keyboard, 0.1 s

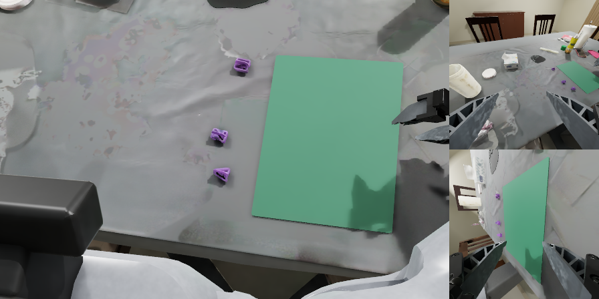R 151 787 321, -74 66 12, 65 75 -12, 61. L -540 561 308, 41 59 69, 87 -1 -50, 83. Camera 858, -16 92 36, 99 17 0

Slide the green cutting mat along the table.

R> a1 r1 w1 x3
